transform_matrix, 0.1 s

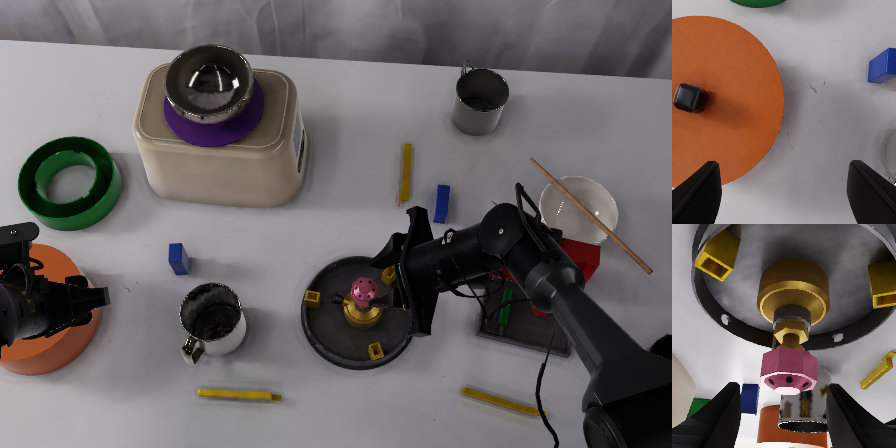R 341 -31 115, 2 62 -78, -100 -5 -7, 47. L 261 362 187, 39 9 -92, 24 -97 0, 67. Camera 5 6 981, 43 3 -90, 7 -100 0
right matrix: 0.077 -0.997 0.023 0.341 -0.783 -0.046 0.620 -0.031 -0.617 -0.065 -0.784 0.115; gripper: 0.047
left matrix: 0.890 0.238 0.390 0.261 0.218 -0.971 0.094 0.362 0.401 0.001 -0.916 0.187; gripper: 0.067

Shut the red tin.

right matrix: 0.281 -0.957 0.075 0.351 -0.808 -0.194 0.557 -0.062 -0.518 -0.217 -0.827 0.132; gripper: 0.048
left matrix: 0.890 0.238 0.390 0.261 0.219 -0.971 0.093 0.361 0.401 0.002 -0.916 0.187; gripper: 0.068
